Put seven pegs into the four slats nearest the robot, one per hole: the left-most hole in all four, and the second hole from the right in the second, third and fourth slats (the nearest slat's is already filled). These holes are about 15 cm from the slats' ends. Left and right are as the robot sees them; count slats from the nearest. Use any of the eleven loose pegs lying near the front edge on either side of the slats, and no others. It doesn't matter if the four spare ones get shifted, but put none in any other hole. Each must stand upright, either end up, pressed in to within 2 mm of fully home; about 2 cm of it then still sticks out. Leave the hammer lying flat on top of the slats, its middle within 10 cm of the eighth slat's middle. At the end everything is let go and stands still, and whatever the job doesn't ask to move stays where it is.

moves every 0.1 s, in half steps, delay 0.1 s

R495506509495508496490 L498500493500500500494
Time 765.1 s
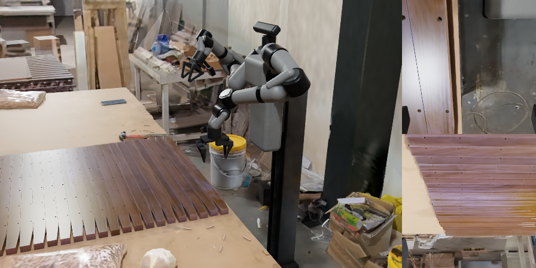C520 R483620755446581477538499407089e547619824 L515679654502600502594498534089e583591620

R489512519489516494490 L497500484500498500494
R480520531484526490485 L497500473498498499490
R478528537479532486491 L493498461498496499493
R477528541478534486485 L494496453498496499490e506474506
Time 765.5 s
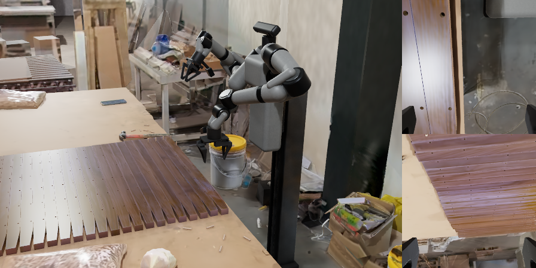C520 R480622758446581478526491404072e550622824 L514679652502600502594498534078e583590620

R476528542478534486490e527538495 L491494448498496499493e506470506
R476528542479532486485e524536494 L487492436496496501490
R476520542482532491490 L483490430497498501494
R486512527487520495500 L491494448
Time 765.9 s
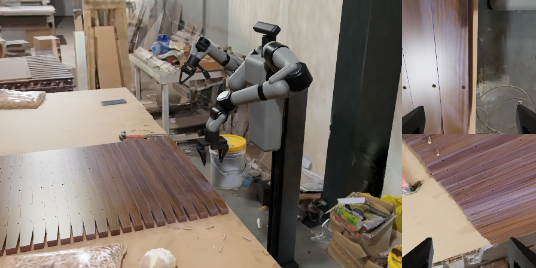C520 R475627766449583478502475403051e555628823 L512678642502600501594498535065e585586621

R487518525486522491500 L492494446498496499493
R480522533481528489500 L490494439499498497493
R483520528486520491500 L491494448
R486520527486522491500 L495498449498496499494
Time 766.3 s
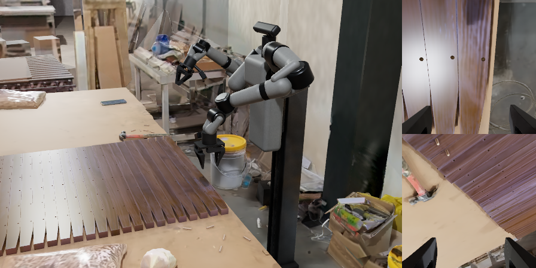C520 R472631773450584478485466407048e559631822 L509677629502600499593498537056e586585621

R480522531483528489500e510526491 L489496441500498500494
R486520527486520491500e506526489 L491494448
R485514531488522493500 L496500452
R479516535484528492500 L491500443
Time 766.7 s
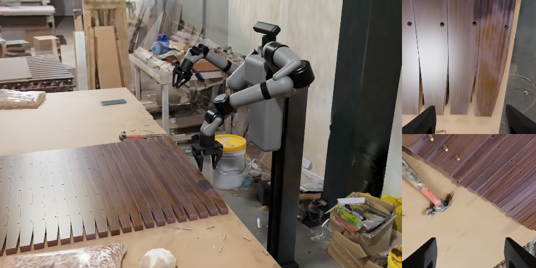C520 R469634777452584477470459414048e560634821 L507675621501600499593499537050e586584621

R476528542479534486500 L489498426496496499500
R476528542477534487500 L489496436
R477530541479534488500 L490500452499498497500
R479530541479534486500 L492502452
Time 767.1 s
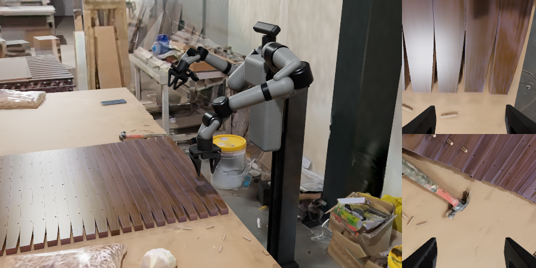C520 R464638784453585476449452428048e561636821 L505673608502600498592499539050e585585620

R477528541479534486500e500522489 L493502461
R476528542479534488500e496524488 L493502466500498500500
R475524544479534488500 L494502470
R475522544479532488500 L495504473499498497500
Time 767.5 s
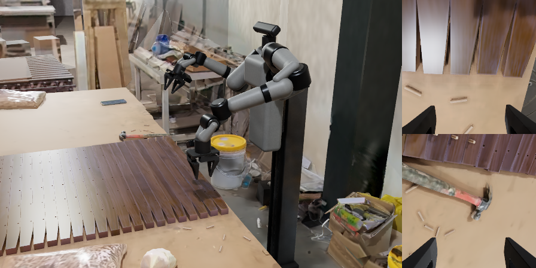C520 R459644793455585474428448453048e562639819 L503673599502600497592500540050e583586620

R477528541479532486500 L496504477
R477526541481534489500 L494502481498498499500
R475524540480534491500 L498502482
R474526542481532489500 L498504482
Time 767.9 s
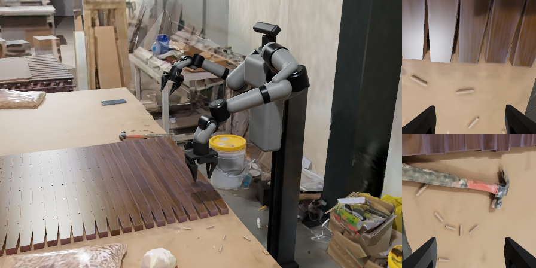C520 R454649801457586472416451479048e560640819 L502672595502600496591500541050e582588620

R474526542481532489500 L499504485499498497500
R472524541481534489500e482508496 L498504489
R474524537481532489500e478506496 L497504490500498500500
R475522540479532488500 L498502487498496499500
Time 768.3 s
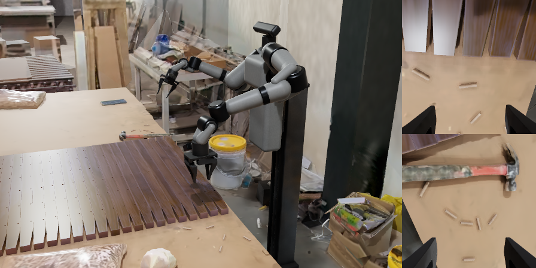C520 R449654809458585470410457505048e558641819 L501672593503600495591500542050e581588620

R479522539479534488500 L500504489
R478520530481534489500 L498504493
R480512520481532489500 L498502493498498499500
R482510519481530489500 L501502492
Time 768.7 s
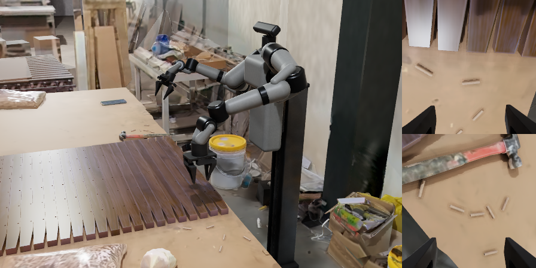C520 R446658816458585468411467530048e554641819 L501672591503600494590500543050e580589619

R488508517480530491500 L501504492498496499500
R489508513481532489500 L502504490
R490508511479532488500e487486508 L500502489
R490508509479532488500e487484508 L499502491498498499500
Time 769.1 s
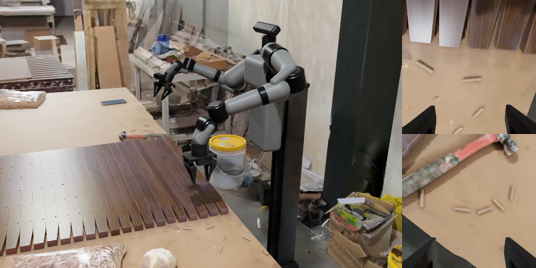C520 R443660819457583465419482556048e551640819 L501672590503600493590501545050e580589619

R492508510483530488500 L498504493
R495510509484526490500 L499504496
R493504508489520494500 L500502494501496498500
R493504508491516495500 L501502492
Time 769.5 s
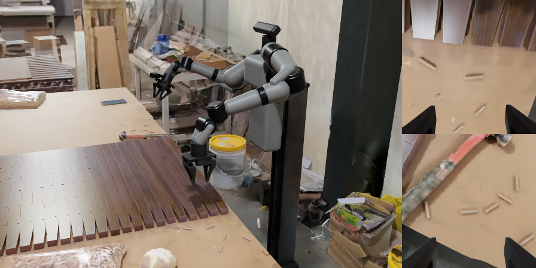C520 R442661821456582464429493570048e548638819 L500672589503600493589501545050e580589619

R495508509491514495500 L500502494
R495506509493512495500 L500504494
R497504503497506497500 L501504496
L501504496
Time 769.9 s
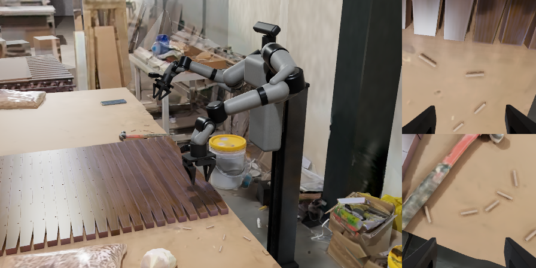C520 R441662822455582464435498576048e546638819 L500671588503600493589500546050e579589619

L503504499
R500504500 L503504499
R500504500 L503504499
hold
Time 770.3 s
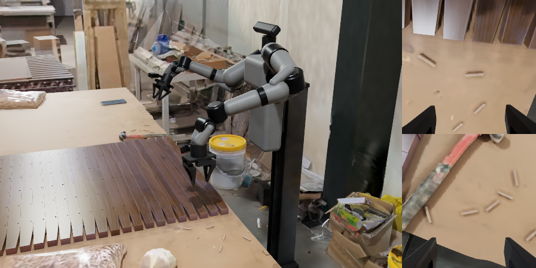C520 R441662822456582464435499576048e546638819 L500672588504600493589500546050e579590619

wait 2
R493508495498506499500 L501508492502494505493
R487514489500510500500 L502518484507488511493
R475522474499512502500 L506526479512482519490
R467528462499514502500 L511528476515478523494
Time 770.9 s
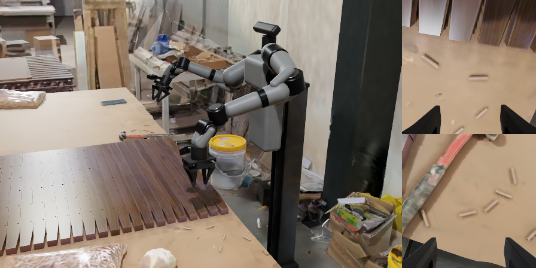C520 R439665821454582467440499580048e544638819 L499674586498600496586503551042e579591619

R462534457497514501500 L514524473514476520490
R458532457499514504500 L513520475513478517493
R461526460499510504500 L508516484509484516500
R460526458497512503500 L507516479510482519494
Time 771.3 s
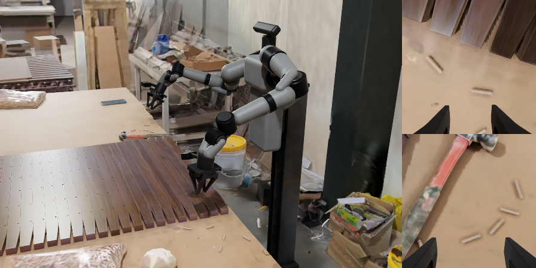C520 R431674812451583472449499586048e538641815 L501679582483598505576510564030e582593618

R455530458499514502500 L506520479514478520494
R469522469497510501500 L509516480508484513500
R472518477499514504500 L511520483510484514500
R467524480501518503500 L504520478513478522500
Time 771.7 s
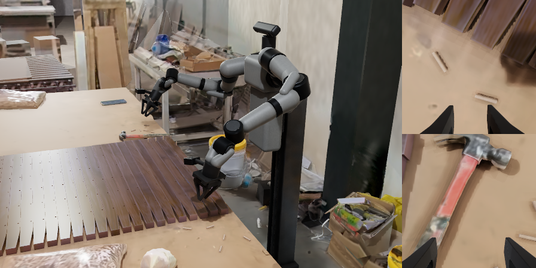C520 R425679806449582475455499589048e532644810 L501682579472595510568512573024e584595618

R470532466497516501500 L508526471515474524500
R472526477497518501500 L512530472515474523500
R475518482497520501500 L506530477517474523500
R480516480497518501500 L504528478517474523500
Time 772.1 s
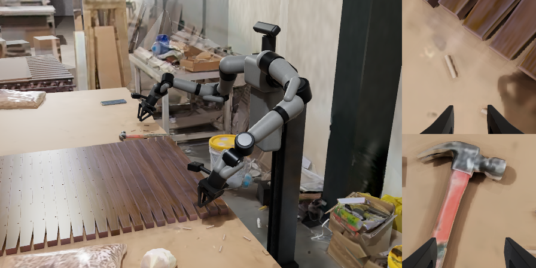C520 R419685802446582482467499595048e527648803 L501687575454588514552514584024e585599617

R485514484497518501500 L502528484515474523500
R486516484497518501500 L497526490515476523500
R488514485499518502500 L493520495516476525500
R490512486499518502500 L493516495516474525500
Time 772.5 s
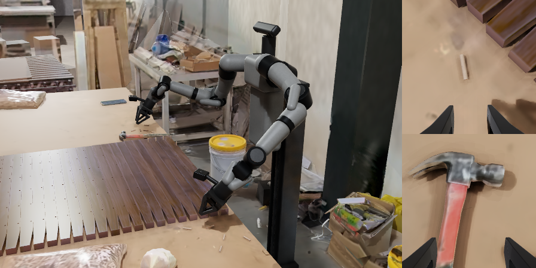C520 R416688800443582489480499598048e524652795 L501691572438577515535511593024e586605617

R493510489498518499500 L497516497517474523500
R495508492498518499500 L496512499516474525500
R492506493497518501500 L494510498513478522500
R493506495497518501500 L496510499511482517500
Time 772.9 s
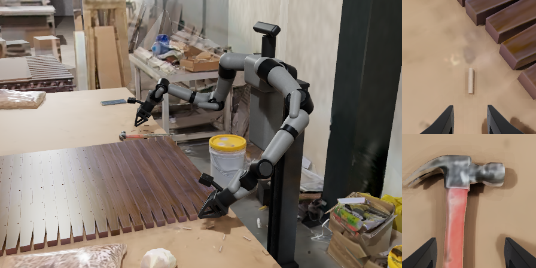C520 R415690798442582497494499600048e521655787 L500694572422562510515503599024e587610617

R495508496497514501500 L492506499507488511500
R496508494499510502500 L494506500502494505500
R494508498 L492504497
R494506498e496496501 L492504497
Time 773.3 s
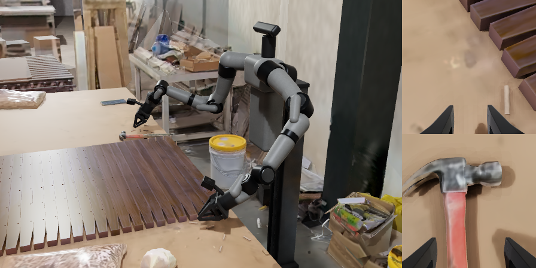C520 R414692797443582501501500600048e520656782 L499696572419558509511500599024e587613618

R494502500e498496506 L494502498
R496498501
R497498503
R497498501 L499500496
